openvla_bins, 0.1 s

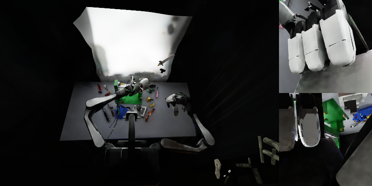R 280 144 1241, -29 86 42, 33 50 -80, 96, tips 33 137 69, 38 12 79, 26 76 4, 40 74 -8, 53 73 -26. L 4 -69 1315, -9 36 93, 91 -35 22, 29, tips 36 -100 70, 36 -45 73, 20 -73 12, 33 -72 -2, 47 -71 -16. Camera 1301, 2 -51 -86

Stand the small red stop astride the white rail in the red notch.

128 128 128 128 128 128 255 128 128 128 128 128 128 128 128 128 128 128 128 128 128 128 128 131 134 128 128 128 70 128 128 128 128 128 128 128 128 128 128 128 128 128 128 128
